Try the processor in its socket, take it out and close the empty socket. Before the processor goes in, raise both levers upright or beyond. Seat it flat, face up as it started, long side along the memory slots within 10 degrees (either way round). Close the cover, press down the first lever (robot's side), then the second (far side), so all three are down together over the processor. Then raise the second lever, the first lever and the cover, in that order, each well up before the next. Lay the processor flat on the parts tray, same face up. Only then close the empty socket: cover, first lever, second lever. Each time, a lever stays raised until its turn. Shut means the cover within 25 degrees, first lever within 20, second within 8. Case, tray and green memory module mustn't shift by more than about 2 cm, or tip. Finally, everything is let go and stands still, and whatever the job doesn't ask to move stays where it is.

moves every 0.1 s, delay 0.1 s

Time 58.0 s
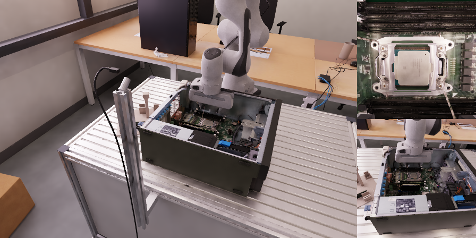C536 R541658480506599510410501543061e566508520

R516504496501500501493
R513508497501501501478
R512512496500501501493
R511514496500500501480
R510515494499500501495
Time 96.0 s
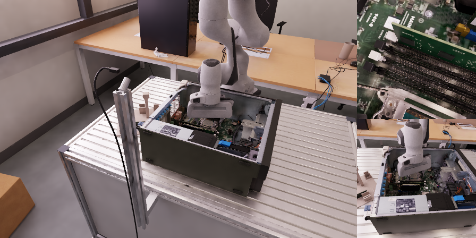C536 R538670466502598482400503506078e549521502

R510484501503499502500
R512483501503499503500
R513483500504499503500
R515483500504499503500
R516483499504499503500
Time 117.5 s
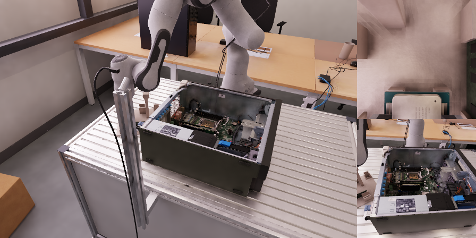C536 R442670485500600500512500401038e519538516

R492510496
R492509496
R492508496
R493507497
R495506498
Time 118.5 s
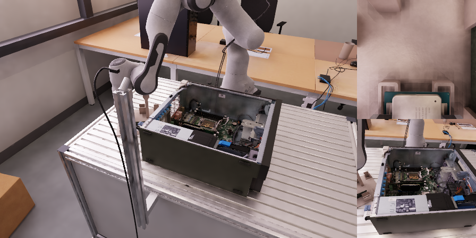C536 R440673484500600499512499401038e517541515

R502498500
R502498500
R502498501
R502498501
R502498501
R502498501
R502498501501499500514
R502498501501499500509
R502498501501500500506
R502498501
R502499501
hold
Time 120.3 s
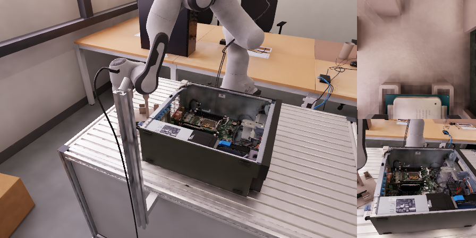C536 R440673484500600500512500401045e517540515

R499477500
R500468501
R501451501
R502437501
R504425501
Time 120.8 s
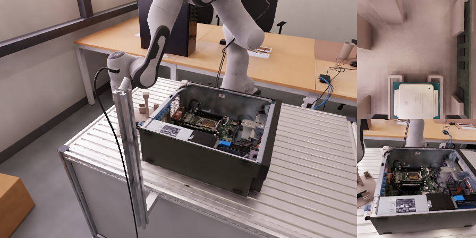C536 R439663483500600500512500401045e521535517

R507419502500502499500
R519426502499509499500
R530436501499516500500
R541457500499521500494
R547473499499524499494
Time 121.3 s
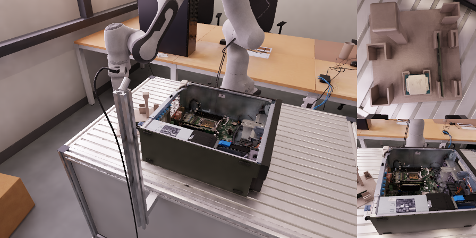C536 R441637484500600501505501400045e533522522

R549486499499526499495
R548493500499527499506
R546496501499528500500
R545496501498528501500
R543496500498528502500
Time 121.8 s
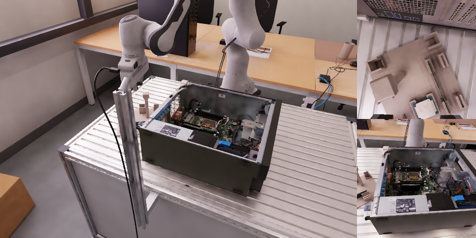C536 R460630483502600502469503405037e548513525

R543495499498528502500
R542495499498529503500
R542494499497529503500
R542494499497528503500
R542494499497528503500
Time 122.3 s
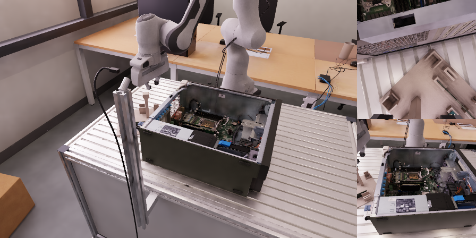C536 R475629483503600502439503421037e558509528

R542494498498528503495
R543495496498528503495
R544495494498528503500
R545496493497528503505
R547497492497527503500
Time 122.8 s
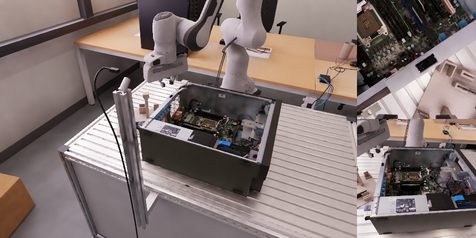C536 R492627483502600503413503451030e570506534

R548498490497527503500
R535499491497520503500
R535500489497519502500
R536501487496520502500
R533502487496518502500
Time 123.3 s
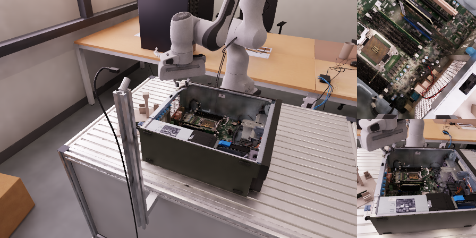C536 R508627481502600503402502478030e581505539

R537503485497518502496
R539504483497519502500
R538504483497518502500
R540505482497518502500
R542507482497518502500
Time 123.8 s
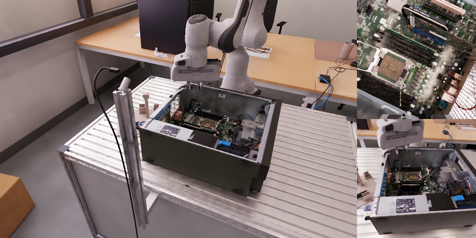C536 R523628477502600503400501502023e588505541

R542508481497518502500
R541513481497515502500
R540518481496513502500e507501490
R539522481496511501500e500500485
R527518485497507501500
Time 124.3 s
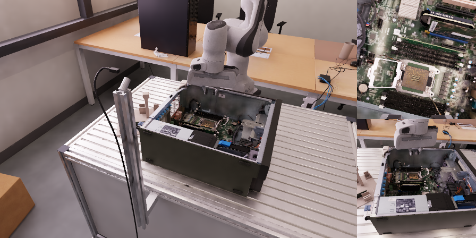C536 R539632472500600502402500521023e593506542

R524523484498504500500
R522528483497501500500
R523532481
R522531482498500498500
R519528483498499497500
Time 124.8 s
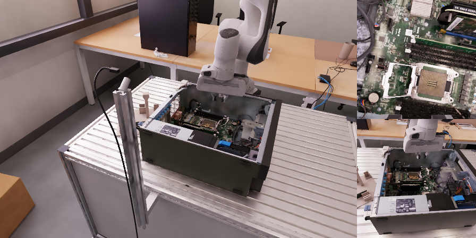C536 R548639469498600501403497525023e591506537

R516524484498499497500
R512521485498499498500
R510518485
R508516485
R507514486498499499500
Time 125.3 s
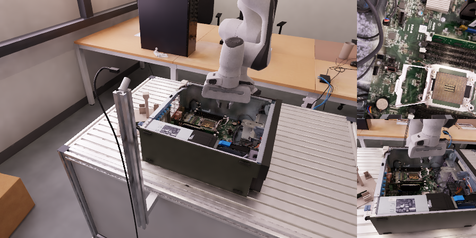C536 R553646467499600502403498524023e585505530

R505513486498499498500
R505512485497499498500
R504511485497499498500
R503509486497500498500
R502507487498500498500
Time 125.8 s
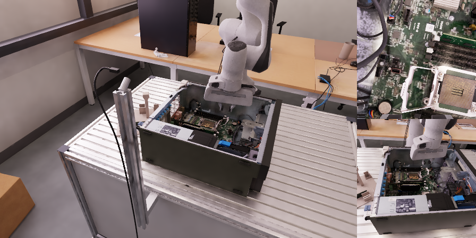C536 R555649466498600502403498522023e582506526

R501506487498500498500
R500504487497500498500
R500504488497500498500
R500504488497500498500
R500504490498500498500
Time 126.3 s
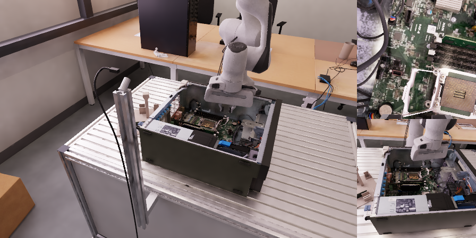C536 R556650465498600501402498522023e580506525

R500503493
R500502496
hold
hold
hold
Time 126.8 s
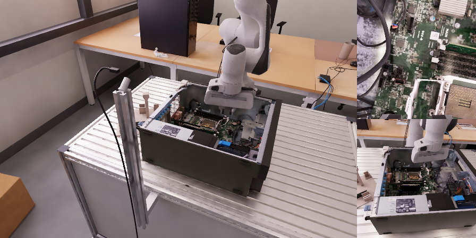C536 R556651463500600500403500523023e577507523

R499499502
R499499502
R499499502
R499499502
R499499502
R499499502
R499499502
R502508502500499500500
R505517502500497500500
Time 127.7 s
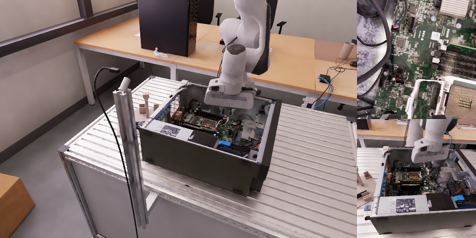C536 R556651463500600500402500521023e576507522

R507523501
R508528500
R506530499500502496500
R505530496501503496500
R505523494501503497500
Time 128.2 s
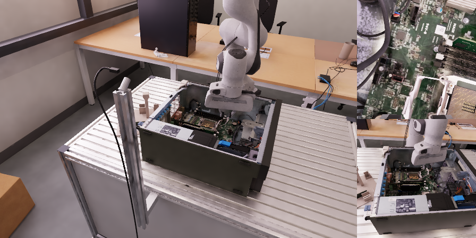C536 R556657465498600499401498516023e567509518

R504516492501503498500
R499507493501504499500
R492500495501504499500
R487494498501507500500
R483490502501508500500
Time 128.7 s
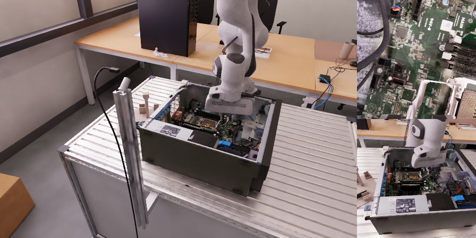C536 R557660464500600499402500518024e562511514

R476487508501510500500
R471485514502511501500
R467489519503511501500
R466494521503510501500
R468503520503510501500
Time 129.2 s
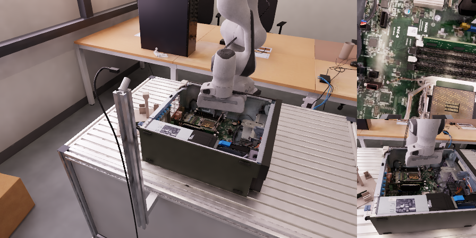C536 R548657465501600497404502529024e563509518

R470512519503511500500
R474521515503510499500
R478529510502509498500
R485534503501506498500
R488537499501505498500
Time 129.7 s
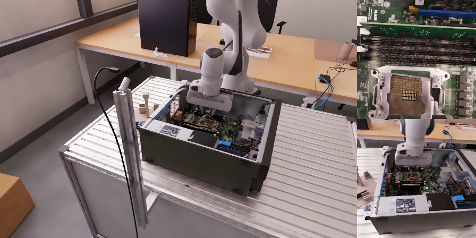C536 R536660474498600499408499539024e557511519

R489532499501503498500e467524470
R488525500502503499500e473520477
R491512499502503499500
R494501498502503499500
R498492497502502499515
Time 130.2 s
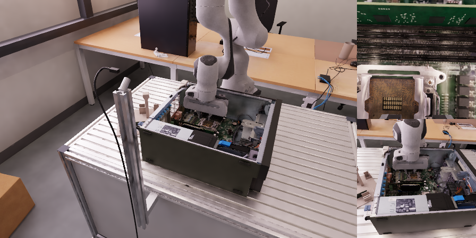C536 R533667475500600499409501541024e549516514

R500486499503502499515
R500478504506501498522
R502472510509501497513
R503466517512500496534
R503463522514500495525
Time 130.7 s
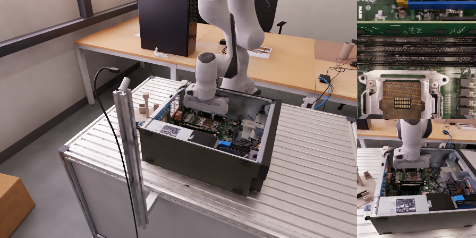C536 R534662473505600502409504542058e551513520

R503472519511500497515
R502481515507500499500
R503490511504500500500
R504497508503501499500
R504499506503501498500
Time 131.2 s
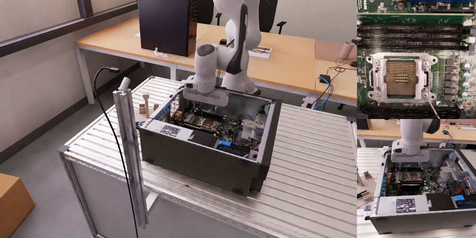C536 R534654477507599511409502541077e566507524

R503500504502501498500
R502499502
hold
hold
hold
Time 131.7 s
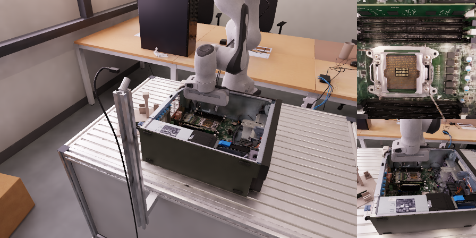C536 R535654479509599512409503542077e567507524

hold
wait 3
R497504500496500502500
R493508500492500505500
R495510505492500505500
R500511511494501503500
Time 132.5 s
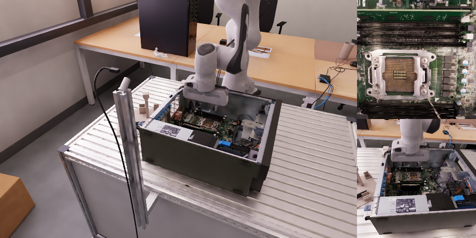C536 R534654478506599510409501541077e568507524

R506511514496501501500
R508510513497501500500
R506508509
R503506505
R509504497
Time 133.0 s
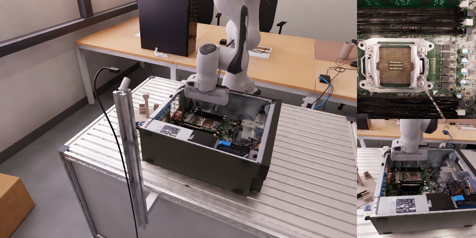C536 R535656483504600508409501542077e567507524

R516502492499500500500
R523503488500501500494
R528504487501501499494
R527505488502501499484
R524507491502501499492
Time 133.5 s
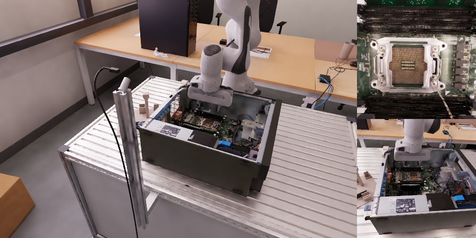C536 R540656481504600509409501541066e568507524

R519510493502501499479
R516514494501502498493
R514517494501502498478
R512519493499502497494
R512519491498502497486
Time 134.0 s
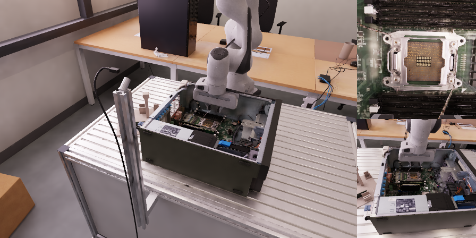C536 R544658480503599512409498540036e566508523

R512519490498502497500
R512519490498502497500
R510518490498502498500
R509515491498502498500
R508515492498502498500
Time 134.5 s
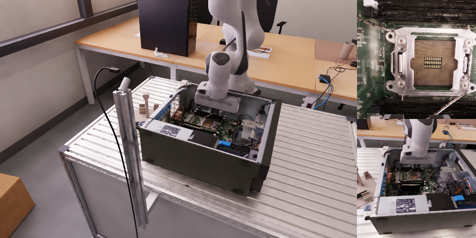C536 R547663479503599513409498541020e557511519

R507515492498502498500
R506513493497502498500
R507513493497501498500
R507514494498501498500
R507512495498501498500e480511490
